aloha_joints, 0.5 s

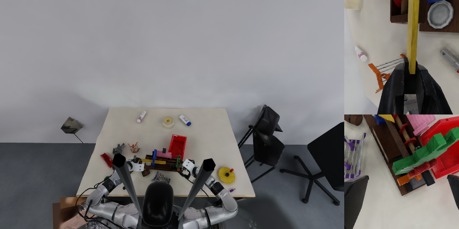R joints -65 -89 56 -21 70 22 25, 296 -105 141, 43 65 -62, 87 -47 12, 82. L joints -57 96 -55 -21 -12 17 -23, 335 206 125, 70 -20 -68, -69 7 -72, 11. Camera -49 -47 1061, 65 3 -76, 6 -100 1
[-0.993, 1.674, -0.957, -0.369, -0.207, 0.304, -0.406, 0.14, -1.141, -1.553, 0.979, -0.358, 1.229, 0.390, 0.434, 0.99]

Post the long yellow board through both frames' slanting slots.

[-1.024, 1.620, -0.961, -0.441, -0.167, 0.434, -0.425, 0.10, -1.141, -1.553, 0.979, -0.358, 1.229, 0.390, 0.434, 1.00]
